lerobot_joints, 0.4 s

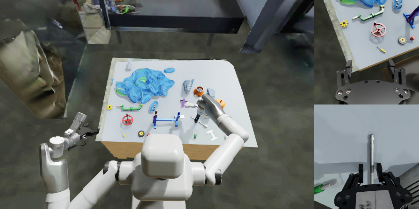R joints 79 44 -99 -71 28 59 55, 473 -296 20, -3 -2 -100, 81 -59 -1, 25. L joints 75 43 -102 -129 -58 58 -56, 255 412 322, 68 -25 -68, -35 -94 0, 70. Camera -122 19 1243, 51 1 -86, 3 -100 1
{"right_j1.pos": 78.7, "right_j2.pos": 43.6, "right_j3.pos": -99.2, "right_j4.pos": -70.9, "right_j5.pos": 28.4, "right_j6.pos": 59.3, "right_j7.pos": 54.6, "right_grip.pos": 36, "left_j1.pos": 75.2, "left_j2.pos": 43.3, "left_j3.pos": -101.8, "left_j4.pos": -129.4, "left_j5.pos": -57.6, "left_j6.pos": 57.9, "left_j7.pos": -56.0, "left_grip.pos": 100}

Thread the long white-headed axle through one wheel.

{"right_j1.pos": 77.8, "right_j2.pos": 43.3, "right_j3.pos": -98.8, "right_j4.pos": -70.2, "right_j5.pos": 28.8, "right_j6.pos": 59.1, "right_j7.pos": 54.1, "right_grip.pos": 11, "left_j1.pos": 75.2, "left_j2.pos": 43.3, "left_j3.pos": -101.8, "left_j4.pos": -129.4, "left_j5.pos": -57.6, "left_j6.pos": 57.9, "left_j7.pos": -56.0, "left_grip.pos": 100}
